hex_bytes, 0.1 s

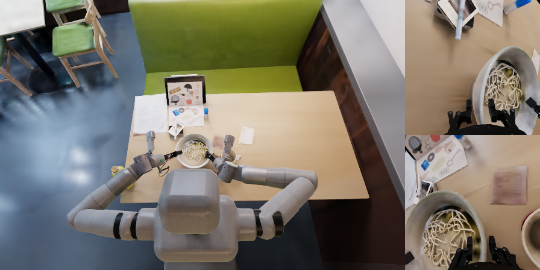R 38 1149 479, -26 72 64, 87 46 -16, 27. L -142 1148 477, 50 72 49, 76 -63 16, 27. Camera 1238, 0 89 46, 100 0 0

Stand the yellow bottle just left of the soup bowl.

84A8017A68008008009A584E7FE7878038118089B4
